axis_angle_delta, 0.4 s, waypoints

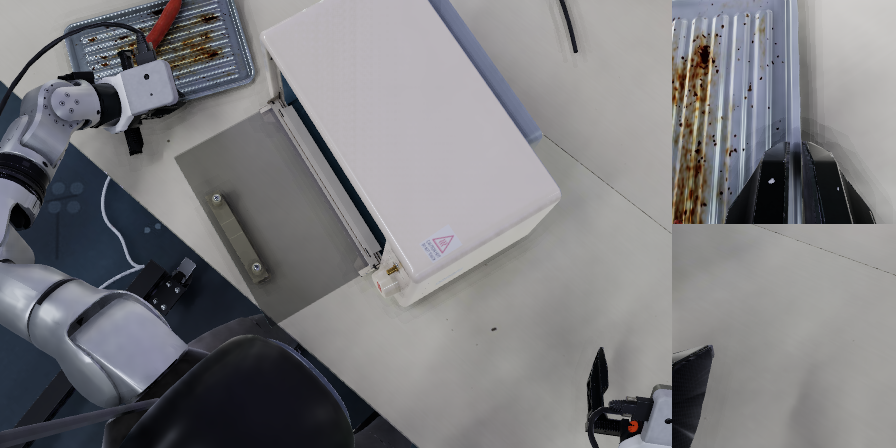R 345 -223 77, 77 53 -36, 58 -82 3, 82. L 227 381 15, 69 -18 -70, -49 -83 -27, 5. Camera 69 -39 919, 19 18 -97, 69 -73 0

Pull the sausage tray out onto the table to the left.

right position: 0.0 0.0 0.0
left position: 0.0 0.2 0.1; rotation: -0.85 0.53 0.00 5.7; gripper: 0.0
